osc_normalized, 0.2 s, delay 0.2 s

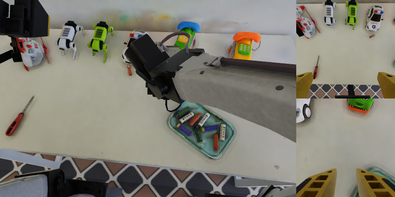R 318 -15 81, 53 -6 -85, -1 -100 7, 28. L 276 274 313, 45 -1 -89, 1 -100 2, 94. Camera 36 -1 545, 44 7 -89, 9 -100 -4

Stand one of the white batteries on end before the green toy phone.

[-0.076, -0.199, -0.023, 0.093, 0.343, -0.199, 0.40, 0.000, 0.000, 0.000, 0.000, 0.000, 0.000, -1.00]
